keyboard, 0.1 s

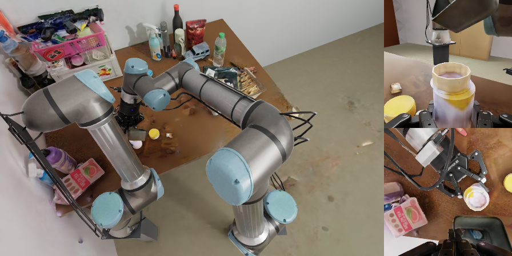R -280 842 466, -30 91 -28, 89 37 26, 4. L -282 1011 500, 76 37 -53, -57 0 -82, 52. Camera 1055, 0 87 49, 100 0 0

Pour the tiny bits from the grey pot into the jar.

R> a3 r6 s2 q1 j1 x4 L> x39
